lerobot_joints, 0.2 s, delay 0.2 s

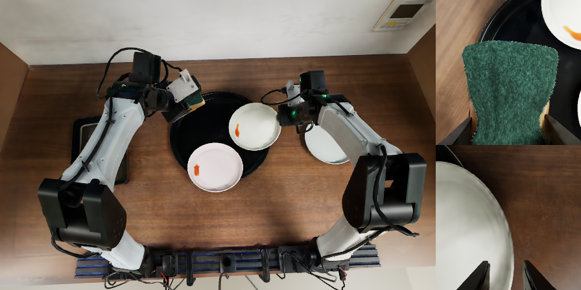R joints 2 109 78 -37 -10 0, 437 -201 84, 36 19 -91, 12 -98 -16, 25. L joints -10 106 91 -45 20 47, 447 120 177, 40 -40 -82, -83 -53 -15, 49. Camera 70 27 794, 36 -1 -93, -3 -100 0
{"right_j1.pos": 1.7, "right_j2.pos": 108.7, "right_j3.pos": 77.6, "right_j4.pos": -37.3, "right_j5.pos": -10.2, "right_j6.pos": -0.2, "right_grip.pos": 26, "left_j1.pos": -9.8, "left_j2.pos": 105.7, "left_j3.pos": 90.8, "left_j4.pos": -44.9, "left_j5.pos": 19.6, "left_j6.pos": 46.8, "left_grip.pos": 52}

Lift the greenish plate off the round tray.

{"right_j1.pos": 2.1, "right_j2.pos": 111.0, "right_j3.pos": 76.5, "right_j4.pos": -34.2, "right_j5.pos": -9.3, "right_j6.pos": 0.2, "right_grip.pos": 27, "left_j1.pos": -16.7, "left_j2.pos": 110.2, "left_j3.pos": 89.6, "left_j4.pos": -40.1, "left_j5.pos": 21.4, "left_j6.pos": 38.5, "left_grip.pos": 42}
